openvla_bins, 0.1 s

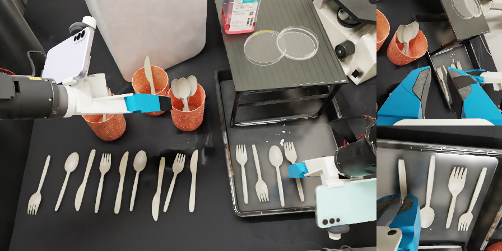R 261 112 712, -14 27 95, -99 3 -16, 7. L -48 -41 574, 70 -3 72, 72 -2 -70, 23. Camera 715, -3 -46 -89

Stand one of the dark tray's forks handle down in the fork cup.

111 117 120 136 109 111 2 128 128 128 128 128 128 41
